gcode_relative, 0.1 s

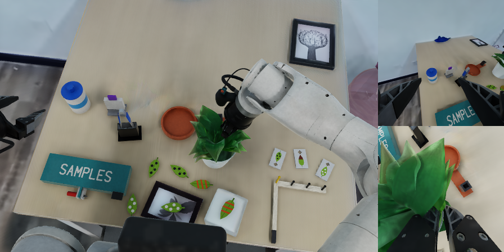R 432 -79 120, -6 31 -95, 89 -41 -19, 3. L 356 415 285, 77 -29 -57, -34 -94 1, 80. Camera 20 -25 988, 43 6 -90, 13 -99 0

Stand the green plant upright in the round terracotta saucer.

T1 G91 G1 X8.8 Y9.6 Z1.6 A-0.4 B0.3 C-3.4 S0.0
